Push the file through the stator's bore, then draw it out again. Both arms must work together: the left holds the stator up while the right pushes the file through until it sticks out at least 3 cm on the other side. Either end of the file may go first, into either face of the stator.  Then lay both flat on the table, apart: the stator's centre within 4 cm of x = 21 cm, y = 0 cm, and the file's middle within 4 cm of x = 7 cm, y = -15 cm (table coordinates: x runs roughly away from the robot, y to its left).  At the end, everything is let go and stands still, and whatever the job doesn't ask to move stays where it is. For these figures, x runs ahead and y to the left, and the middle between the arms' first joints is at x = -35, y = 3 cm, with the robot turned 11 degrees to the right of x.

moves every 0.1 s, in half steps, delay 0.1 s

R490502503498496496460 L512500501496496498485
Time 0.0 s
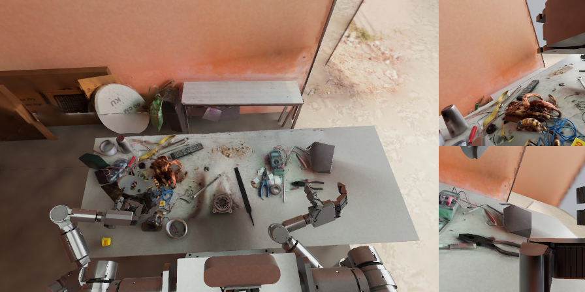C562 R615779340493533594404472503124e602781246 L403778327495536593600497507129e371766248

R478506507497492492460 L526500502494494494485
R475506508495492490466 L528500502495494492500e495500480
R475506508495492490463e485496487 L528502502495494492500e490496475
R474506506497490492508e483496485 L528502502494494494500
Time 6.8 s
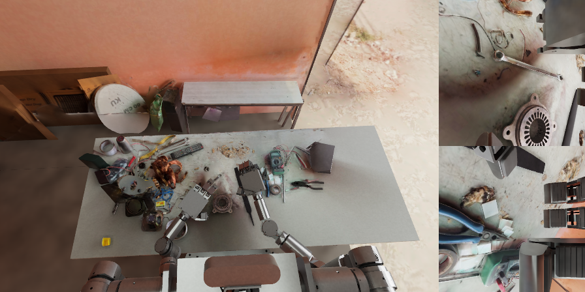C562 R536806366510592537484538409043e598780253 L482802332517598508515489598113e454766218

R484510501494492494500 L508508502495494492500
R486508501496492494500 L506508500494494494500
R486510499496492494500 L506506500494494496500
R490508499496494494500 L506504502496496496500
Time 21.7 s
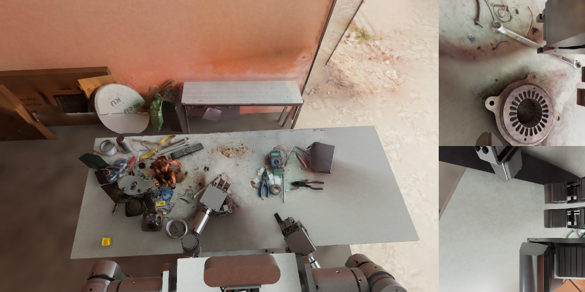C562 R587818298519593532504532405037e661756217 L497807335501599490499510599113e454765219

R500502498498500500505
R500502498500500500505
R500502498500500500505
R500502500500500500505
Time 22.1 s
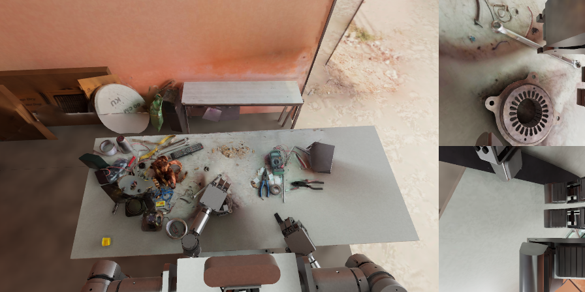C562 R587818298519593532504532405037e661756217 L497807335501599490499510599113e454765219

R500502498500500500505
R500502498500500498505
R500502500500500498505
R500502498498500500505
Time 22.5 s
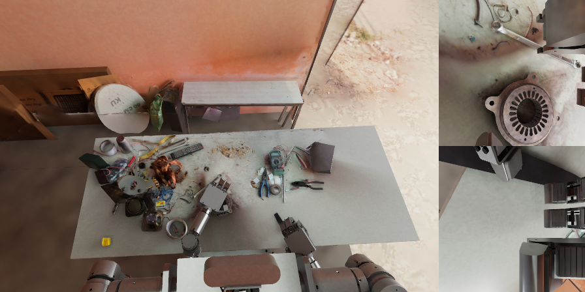C562 R587818298520593532504532405037e661756217 L497807335501599490499510599113e454765219

R500502498498498500505
R500502498500498500505
R500502498500500500505
R500502500500500500505
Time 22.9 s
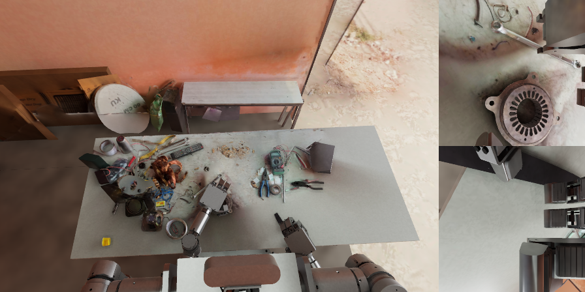C562 R588818298519593532504532405037e662756217 L497807335501599490499510599113e454765219

R500502500500500500505
R500500498500500498505
R500502498500500498505
R500502498498500500505
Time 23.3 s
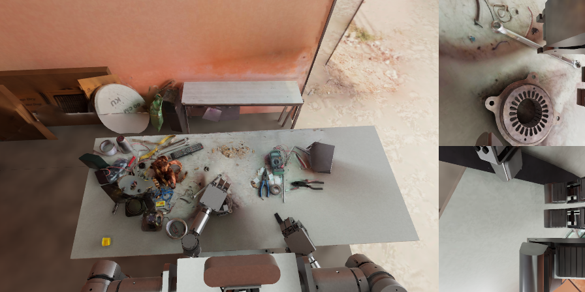C562 R588818298520593532504532405037e662756217 L497807335501599490499510599113e454765219

R500502498498500500505
R500502498500500500505
R500502500500500500505
R500502500500500500505
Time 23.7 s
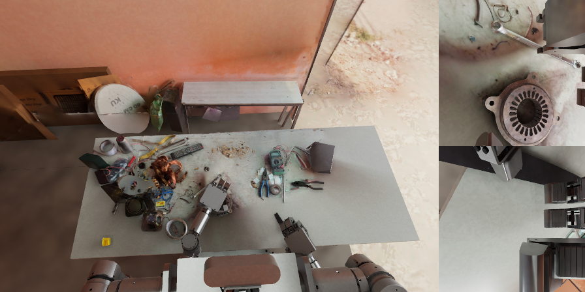C562 R588818298520593532504532405037e661756217 L497807335501599490499510599113e454765219

R500502498500500500505
R500502498500500500505
R500502498500500500505
R500502498498498500505
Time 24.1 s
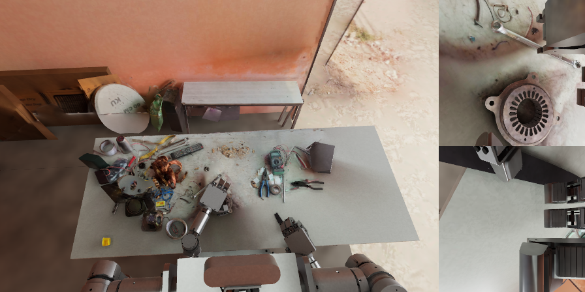C562 R588818298520593532504532405037e661756217 L497807335501599490499510599113e454765219

R500502500498498500505
R500502500500500500505
R500502498500500498505
R500502498500500498505
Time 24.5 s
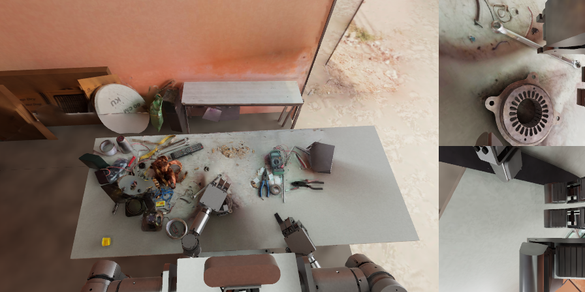C562 R588818298519593532504532405037e662756217 L497807335501599490499510599113e454765219

R500502498500500500505
R500502498500500500505
R500502500498500500505
R500502498498500500505
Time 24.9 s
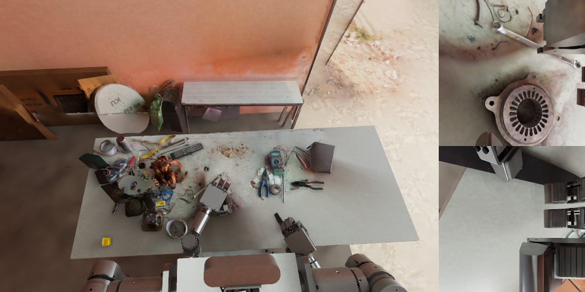C562 R588818298520593532504532405037e662756217 L497807335501599490499510599113e454765219

R500502498500500500505
R500500498500500500505
R500502498500500500505
R500502498500500500505
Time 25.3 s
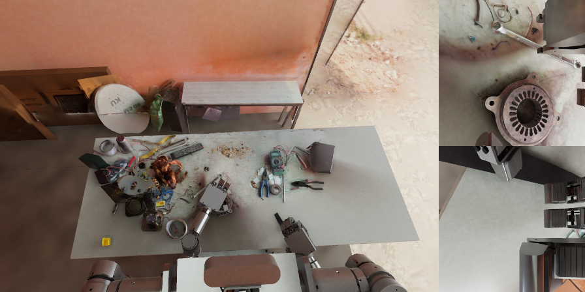C562 R588818298520593532504532405037e662756217 L497807335501599490499510599113e454765219

R500502500500498498505
R500502500498498500505
R500502498498500500505
R500502498500500500505
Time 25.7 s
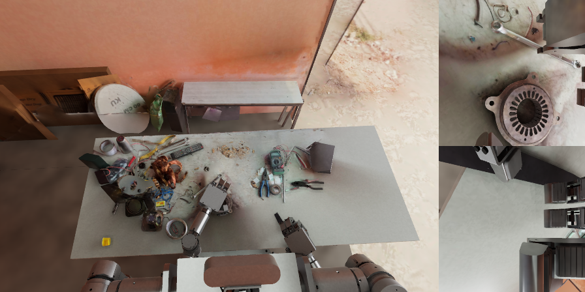C562 R588818298520593532504532405037e662756217 L497807335501599490499510599113e454765219

R500502498500500500505
R500502498500500500505
R498502500500500500505
R500502500500500498505
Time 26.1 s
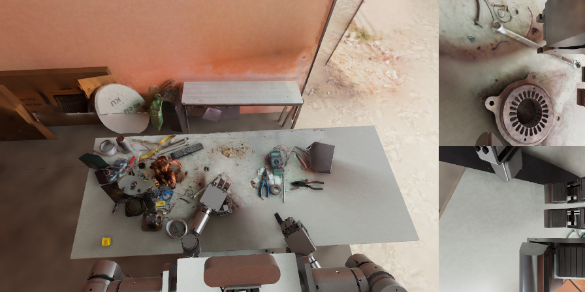C562 R588818298519593532504532405037e662756217 L497807335501599490499510599113e454765219

R500502498498500500505
R500502498498500500505
R500502498500500500505
R498502498500498500505
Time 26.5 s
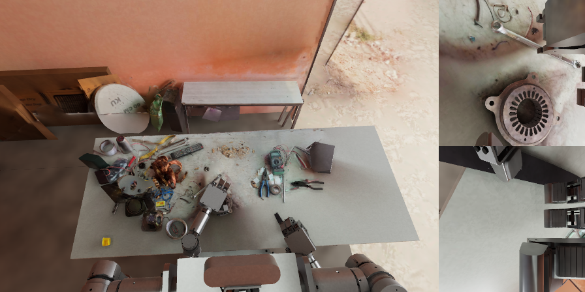C562 R588818298520593532504532405037e662756217 L497807335501599490499510599113e454765219

R500502498500498500505
R500502498500500500505
R500500500500500498505
R500502500498500500505
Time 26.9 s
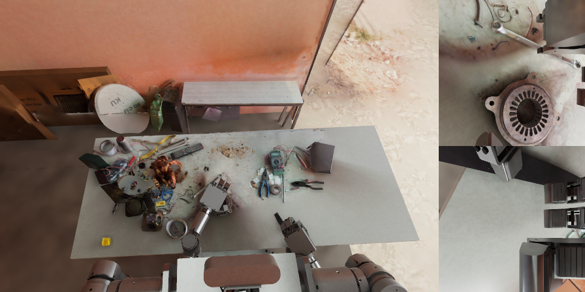C562 R588818298520593532504532405037e662756217 L497807335501599490499510599113e454765219

R500502498498500500505
R500502498500500500505
R500502498500500500505
R500502498500500500505
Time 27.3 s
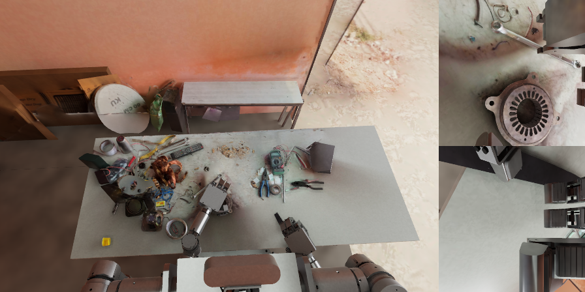C562 R588818298520593532504532405037e662756217 L497807335501599490499510599113e454765219

R500502498500500500505
R500502500500500498505
R500502500498500500505
R500502498498500500505
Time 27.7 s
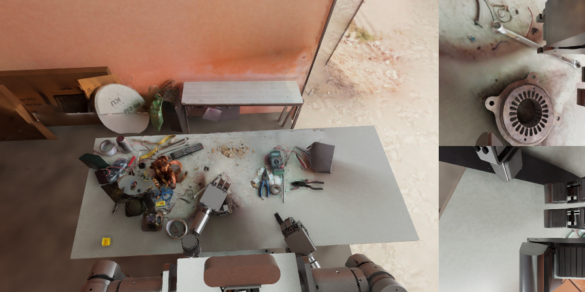C562 R588818298520593532504532405037e661756217 L497807335501599490499510599113e454765219

R498502498500498500505
R498500498500498500505
R500500498500500500505
R500502498500500500505
